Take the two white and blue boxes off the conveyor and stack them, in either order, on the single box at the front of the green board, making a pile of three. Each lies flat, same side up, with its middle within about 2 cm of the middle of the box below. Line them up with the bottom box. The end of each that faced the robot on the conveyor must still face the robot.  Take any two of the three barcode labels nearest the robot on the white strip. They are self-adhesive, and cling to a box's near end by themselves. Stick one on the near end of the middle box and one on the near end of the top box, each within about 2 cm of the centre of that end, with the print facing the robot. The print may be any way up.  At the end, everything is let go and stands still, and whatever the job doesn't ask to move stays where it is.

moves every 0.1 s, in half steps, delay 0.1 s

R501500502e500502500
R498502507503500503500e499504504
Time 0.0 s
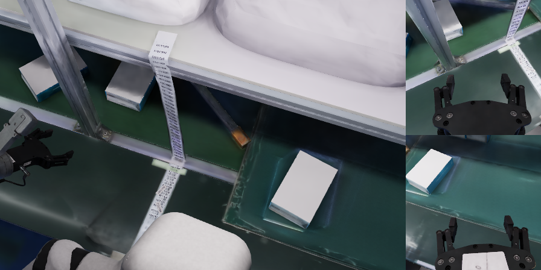C564 R612762291499557582600502500070e558761193 L416763371557558558571500430070e383752260

R497504516508500505500e501510508
R498508524512498509500e500516513
R499510532515498512500e502522518
R498510541519498517500e502526523
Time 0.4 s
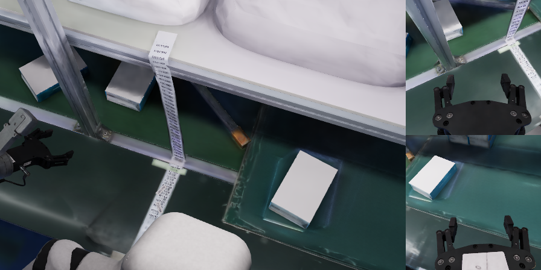C564 R611763296495551586600507502070e558763195 L416763371557558558571500430070e383752260

R493510551522498520500e501530527
R492512560525498521500e501534532
R488512568525498523500e501536538
R485510576527498527500e502538542
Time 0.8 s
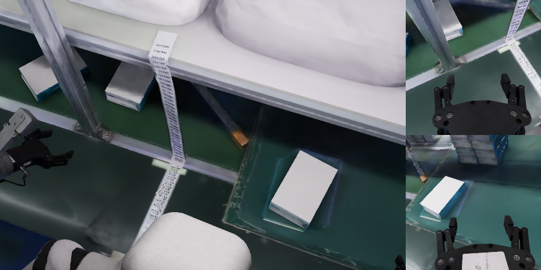C564 R610766308488534593598521505070e559770201 L416763371557558558571500430070e383752260

R480508586529496528500e502538548
R476508594528496530500e504540554
R468506601527496533500e505538560
R461504610527494535500e506538564
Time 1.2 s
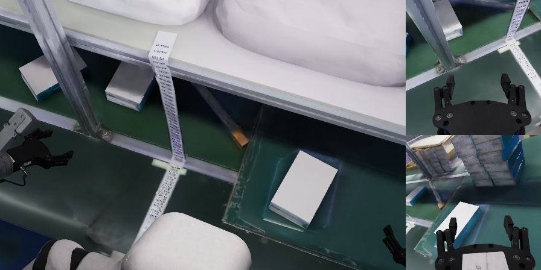C564 R605767326481511598591540513070e559777212 L416763371557558558571500430070e383752260

R453502617526492535500e508534569
R444500622522492537500e507532574
R433496626518490538500e509528578
R420496631515486537500e510524581
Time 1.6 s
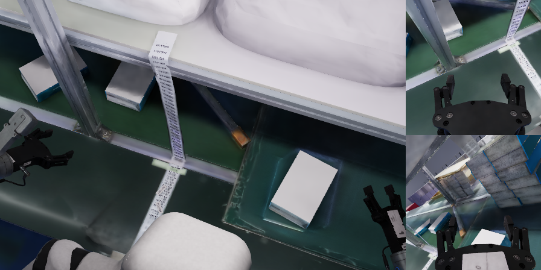C564 R594767351476489597576559525070e561783226 L416763371557558558571500430070e383752260

R408494633510484535500e512520585
R394494632506484534500e510514588
R382492627503482531500e508508588
R369496621498480529500e509502590
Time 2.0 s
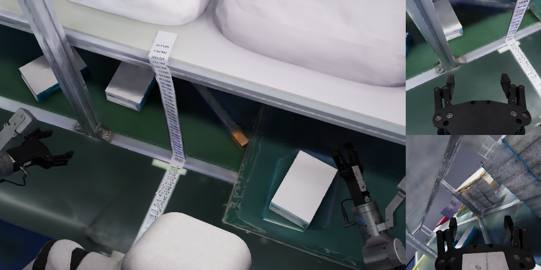C564 R574766377470478593556575536070e563786243 L416763371557558558571500430070e383752260

R358498615492478524500e511496590
R349504605488478519500e510492588
R347510593485478512500e510486586
R344518580481478507500e509480584
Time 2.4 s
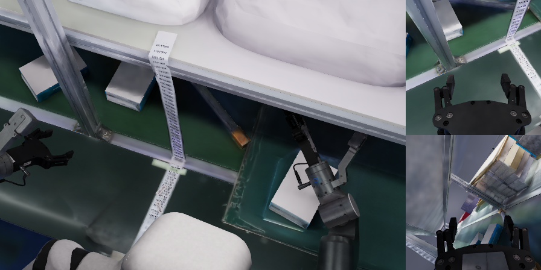C564 R545768399460481590539585535070e565785260 L416763371557558558571500430070e383752260

R348526567480480503500e508476582
R353536553478480497500e507472578
R364546541478482491500e507468574
R380552533478484487500e506466570
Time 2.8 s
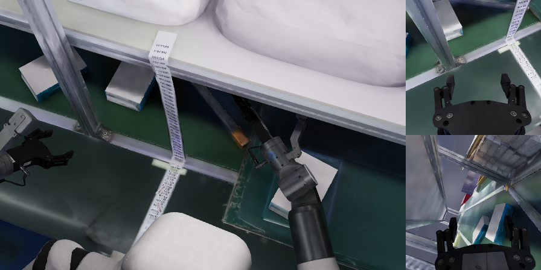C564 R516775411449495586535590525070e566780275 L416763371557558558571500430070e383752260

R397560522477486483500e504464564
R417564517478490480500e505462560
R435566513479492478500e504462554
R452566509480494475500e503462550
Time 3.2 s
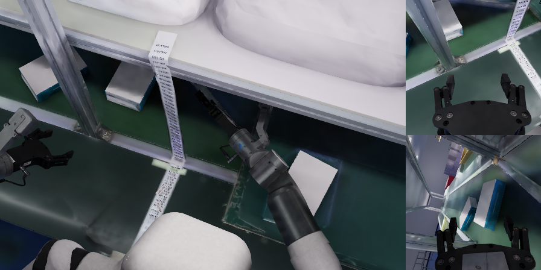C564 R498789414444517581545589513070e567773287 L416763371557558558571500430070e383752260

R471562508483498476500e503464544
R484556508486500478500e501466538
R494552506487500477500e501470533
R502544506490500478500e501472527
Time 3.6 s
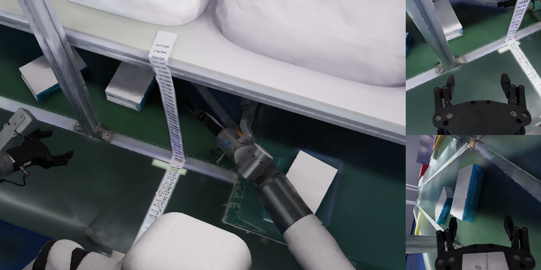C564 R493802415448535578558581503070e567767295 L416763371557558558571500430070e383752260

R508536505491502482500e502476523
R510528505495502487500e500480517
R508518505497502491500e500486513
R508512504498502494500e500492506
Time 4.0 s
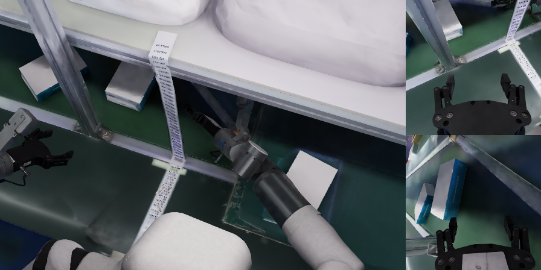C564 R495808416453544576566575498070e567763299 L416763371557558558571500430070e383752260

Re499496504
hold
hold
hold
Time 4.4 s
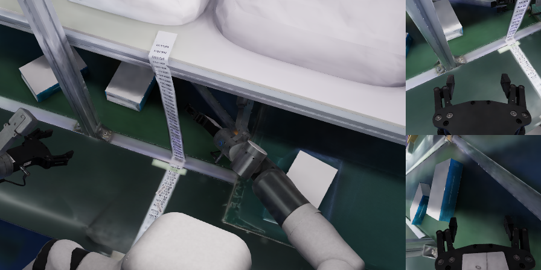C564 R496809416453544577567574498070e567762300 L416763371557558558571500430070e383753260

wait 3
L501504504e503504501
L506516517503496497500e511518500
L516530533508490493500e526538501
L531542544512486487500e539554503
L553542553515486484500e550566510
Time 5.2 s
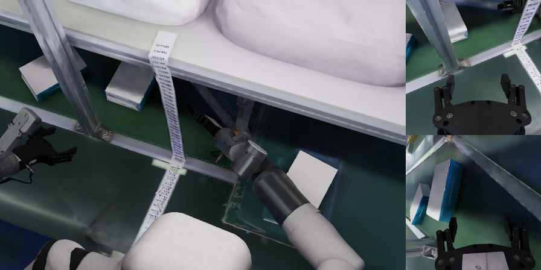C564 R496809417453544577567574498070e568762300 L418769378555553565576501435070e388759261

L575538560517488481500e557572518
L596522565520490478500e565572526
L611506566521490475500e569570533
L620486561520492474500e570564536
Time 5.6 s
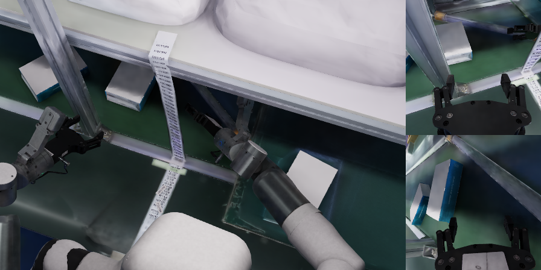C564 R496809417453544577567574498070e568762300 L434775391553536577583499444070e399772265

L619470553521494475500e567554538
L607460542518496479500e559542534
L587462528513498483500e546530528
L555470516509500488500e530518517
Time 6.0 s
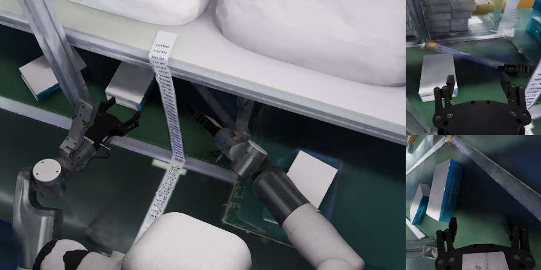C564 R496809417453544577567574498070e568762300 L455769400553519583585493447070e410781271

L523486505504500494500e513508506
L504496501
hold
hold
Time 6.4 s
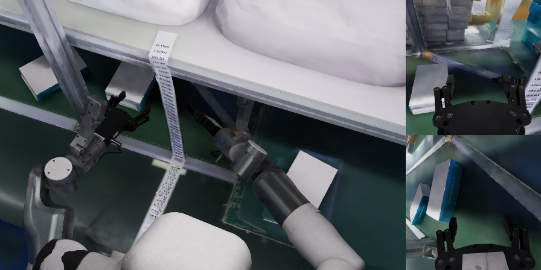C564 R496809417453544577567574498070e568762300 L458767401554516583584492447070e413783273

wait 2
L501500504e499500504
L502500518500498494500e501504515
L505502538500496487500e506510530
L510506556500492481500e511514543
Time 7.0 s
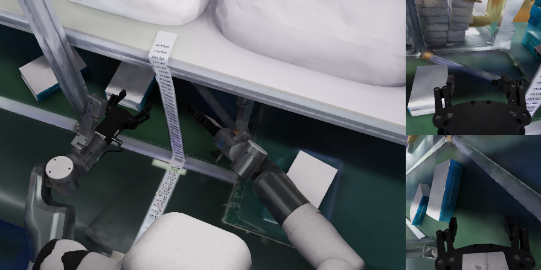C564 R496809417453544577567574498070e568762300 L458768405553514584585488448070e414784276

L514508574500490477500e516516556
L519514587497488474500e520516567
L521518599494484470500e522514579
L528524607489484470500e526510589
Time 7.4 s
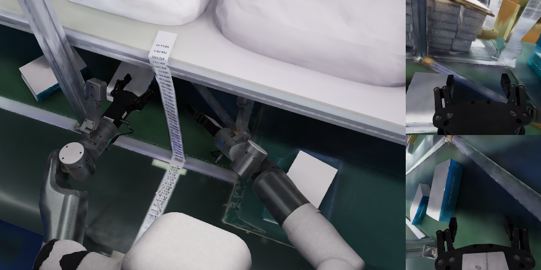C564 R496809417453544577567574498070e568762300 L461770422545506589586470458070e418786289

L532532614485482469500e528504596
L534538618484480472500e530496602
L533548616479478476500e532488606
L528554613475474479500e530478608
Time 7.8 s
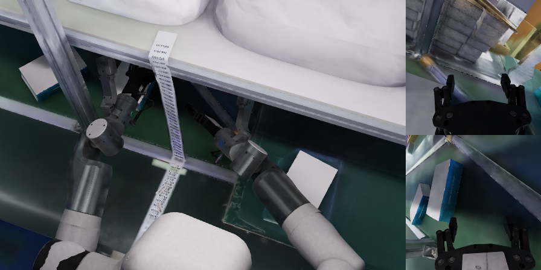C564 R496809417453544577567574498070e568762300 L466780445532510594582447478070e423786308

L522556607473472484500e530468606
L509558597469472490500e529460604
L493556587468468494500e530452600
L474550575469464496500e527444592
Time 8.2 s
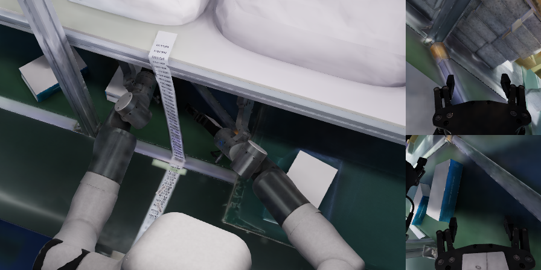C564 R496809417453544577567574498070e568762300 L467793464511530595578438510070e429779328

L458542560470464500500e522440586
L438532548472462504500e519436576
L426520535474462503500e518436568
L421510522476462504500e515438558
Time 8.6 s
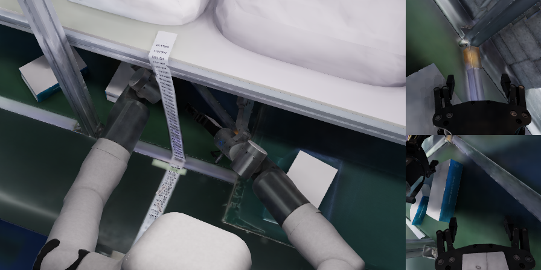C564 R496809417453544577567574498070e568762300 L457802473486550585570444544070e434767343

L417502511480462503500e511442549
L423494504482468504500e508448540
L432492499486474503500e505456530
L449490499492480501500e503468520
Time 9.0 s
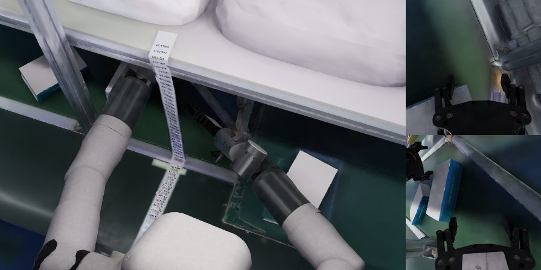C564 R496809417453544577567574498070e568762300 L442803474466561572558453567070e436758351

L468492499494488502500e502480512
L485496499498494501500e502490506
L494498502
L496500501
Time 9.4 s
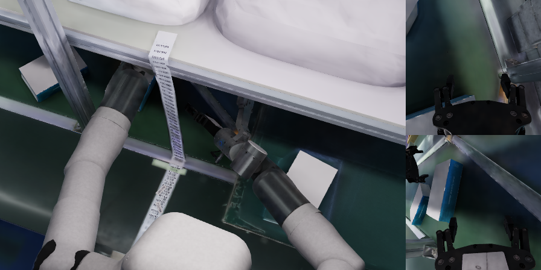C564 R496809417453544577567574498070e568762300 L438802473462562569554455571070e436754353

hold
hold
hold
R498502501500500500460 L499512498
R494504502500500500460 L501524497
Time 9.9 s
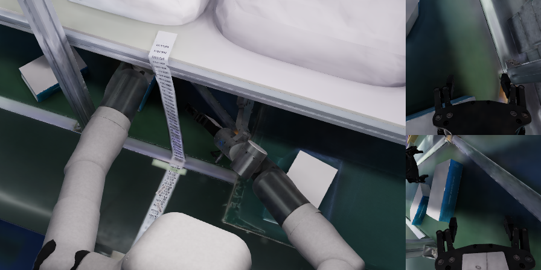C564 R496809417453544577567574498058e567762300 L438802474462562569554454571070e437754353

R492504503500498500460 L502534495
R492504503500498500461 L504534494
R497506503499500498472 L502534495
R496504501499500498489 L503522497
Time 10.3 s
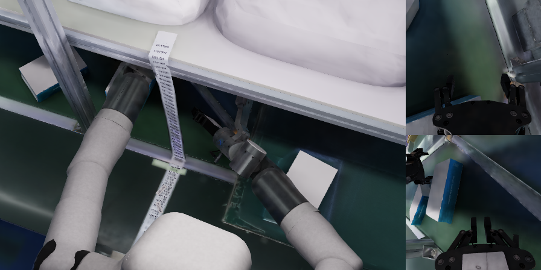C564 R495810417453544576567574498000e566762300 L438808473462562569554454571070e438755353

R496502501 L511514494
R494504502 L518508491
R494506502 L522506486497508499500
R494506502 L527506480497514497500
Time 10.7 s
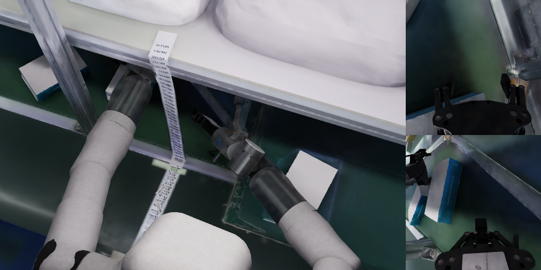C564 R494810418453545576567574498000e565762301 L441809472463562569555455570070e438757352

R495506504 L522508477497514497500
R492506503 L521510475497514497500
R492506503 L523510475497516497500
R494504502 L518510479497512499500
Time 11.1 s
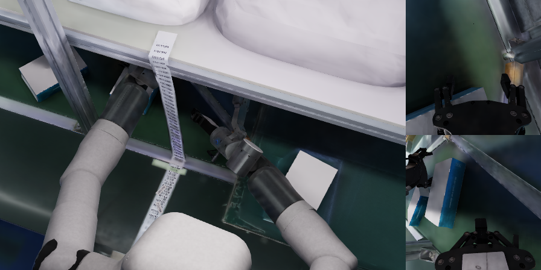C564 R493811418453545576567574498000e564762302 L446809468472563572561454564070e432761348

R496506501 L516510479497512499500
R494506502 L521510475497514497500
R494506502 L520510474495514498500
R492506501e496492508 L520508474495514498500
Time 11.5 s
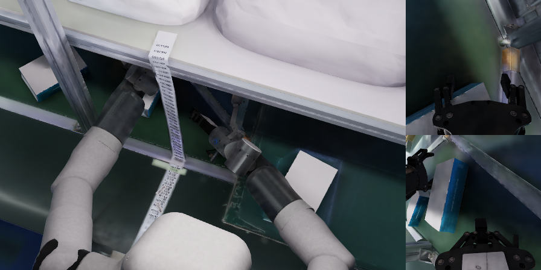C564 R492812419453545576567574498000e562762302 L450809464479564574566454559070e427765345

R494508502e496492508 L520508474497514497500
R494504502 L515508477497510499500
R496504501 L515508477497512499500
R494504502 L520508474497514499500
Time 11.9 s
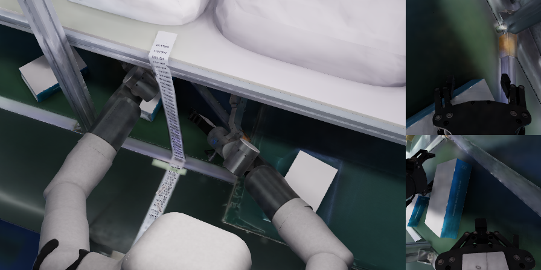C564 R491813419453545576567574498000e561761303 L454809461487565575571453553070e423766342

R495506504 L520508472497514499500
R494506502 L520508474497514497500
R494506502 L518506474497514497500
R494504502 L515506477497510499500
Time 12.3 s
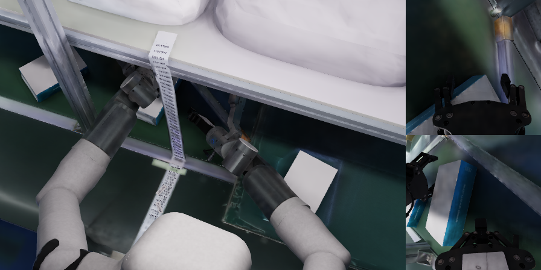C564 R491814420453545576567574498000e560761304 L458810456495566575575453547070e418768339

R496504499 L514504480497510499500
L515504477497512499500
L513504478497510499500
L512506481497510499500
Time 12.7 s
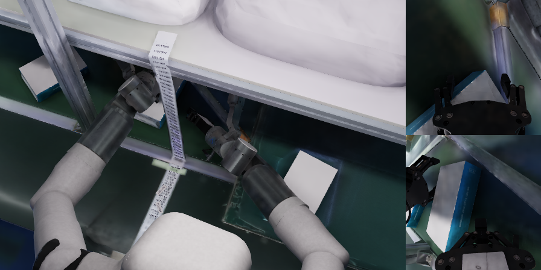C564 R490814420453545576567574498000e560761304 L460809452501567574577452542070e415768337

L513506483497510499500
L510506481497508499500
L509504484497506499500
L508502487499506498500
